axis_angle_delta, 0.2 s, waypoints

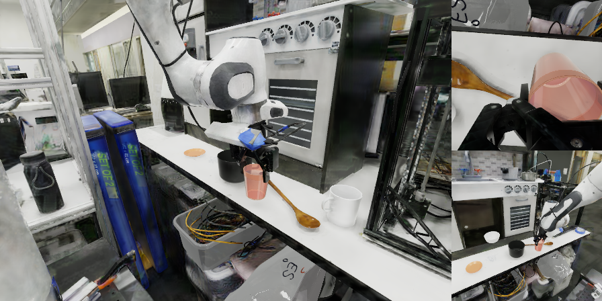R 520 -5 96, 16 1 -99, 0 100 1, 74. Camera 63 -335 384, 67 65 -35, 69 -73 -3

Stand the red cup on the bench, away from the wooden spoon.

position: -0.6 0.0 1.3; rotation: -0.74 -0.66 -0.15 0.6; gripper: 3.3
